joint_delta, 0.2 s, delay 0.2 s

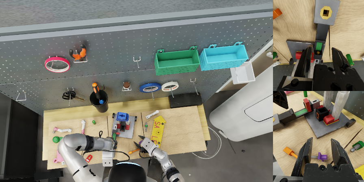R joints -10 -20 36 22 11 -10 25, 239 -11 89, 50 75 -43, 83 -56 -1, 37. L joints -83 57 -119 -22 45 -2 -46, 213 128 108, 21 -1 -98, 11 99 1, 40. Camera 75 -10 1257, 36 2 -93, 8 -100 1

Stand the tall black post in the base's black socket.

R500500500500500500500501 L540460496556499503526501
